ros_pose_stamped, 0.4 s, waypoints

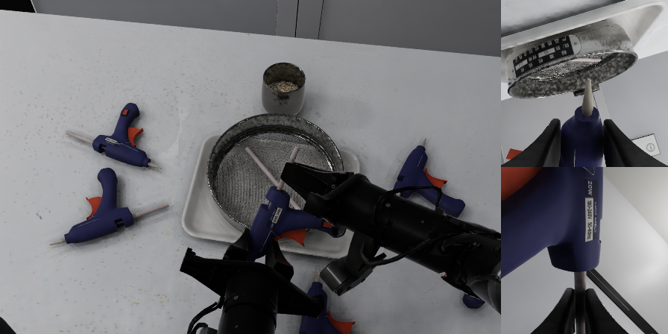R 361 -36 191, 45 88 -16, -59 43 69, 6. L 298 -4 119, 90 7 -44, 6 95 29, 30. Camera 4 -47 718, 56 10 -82, 17 -98 0
right_pose: {position: {x: 0.3613, y: -0.0356, z: 0.1913}, orientation: {x: -0.122, y: 0.752, z: 0.521, w: 0.386}}
right_gripper: {position: 0.0056}
left_pose: {position: {x: 0.2979, y: -0.0037, z: 0.1189}, orientation: {x: 0.105, y: 0.842, z: 0.108, w: 0.518}}
left_gripper: {position: 0.0295}

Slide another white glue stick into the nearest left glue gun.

right_pose: {position: {x: 0.3586, y: -0.0360, z: 0.1893}, orientation: {x: -0.128, y: 0.753, z: 0.516, w: 0.387}}
right_gripper: {position: 0.0000}
left_pose: {position: {x: 0.2980, y: -0.0040, z: 0.1192}, orientation: {x: 0.105, y: 0.841, z: 0.108, w: 0.519}}
left_gripper: {position: 0.0000}
